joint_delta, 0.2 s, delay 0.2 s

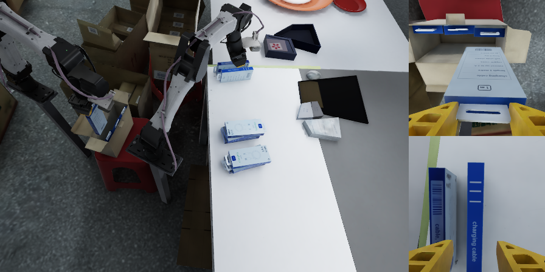R joints -7 140 137 -73 14 41, 521 -415 119, 22 -27 -94, -77 -64 0, 35. L joints -88 110 91 -74 0 -11, 17 -38 111, 1 6 -100, -97 -24 -2, 40. Camera -275 -604 865, 46 17 -87, 47 -88 7

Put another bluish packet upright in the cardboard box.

R500491485505498499499 L500500500500500500495
